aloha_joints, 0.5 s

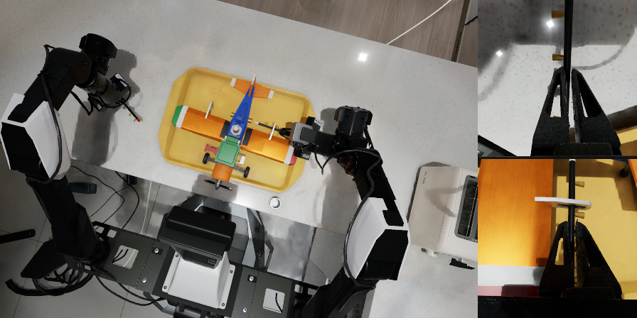R joints 14 111 -97 29 45 -70, 440 -111 78, 12 80 -59, 99 -4 15, 5. L joints 4 109 -109 66 1 -57, 398 360 43, 2 2 -100, 87 -50 0, 5. Camera 275 -35 810, 8 3 -100, 29 -96 -1
[0.067, 1.903, -1.911, 1.145, 0.021, -0.990, 0.05, 0.244, 1.930, -1.701, 0.498, 0.783, -1.223, 0.05]

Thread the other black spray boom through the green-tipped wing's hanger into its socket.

[0.067, 1.911, -1.960, 1.079, -0.097, -0.119, 0.00, 0.245, 1.932, -1.704, 0.499, 0.784, -1.223, 0.00]
